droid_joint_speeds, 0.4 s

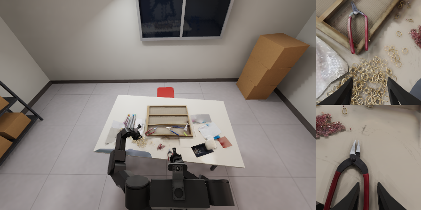R joints -9 14 58 -106 -7 -45 58, 356 -29 14, 68 15 -72, 23 -97 1, 25. L joints 37 -34 -15 61 56 -59 -73, 516 282 97, 26 -55 -79, -83 -55 11, 49. Camera -122 73 1216, 68 3 -74, 1 -100 -3

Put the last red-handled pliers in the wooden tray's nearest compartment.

[0.00, 0.00, 0.00, 0.00, 0.00, 0.00, 0.00, 0.74, 0.00, 0.00, 0.00, 0.00, 0.00, 0.00, 0.00, 0.50]
